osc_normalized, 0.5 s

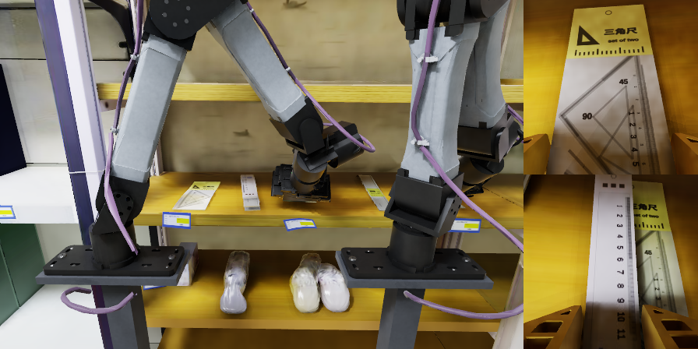R 247 -391 25, 77 -1 -63, 5 -100 8, 34. L 248 -80 23, 76 4 -65, -2 -100 -9, 74. Camera -414 -8 282, 95 2 -31, 2 -100 0

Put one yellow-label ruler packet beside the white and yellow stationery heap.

[0.001, -0.002, 0.003, 0.000, 0.000, 0.000, 0.35, 0.001, 0.002, 0.002, 0.002, -0.001, -0.009, -0.49]
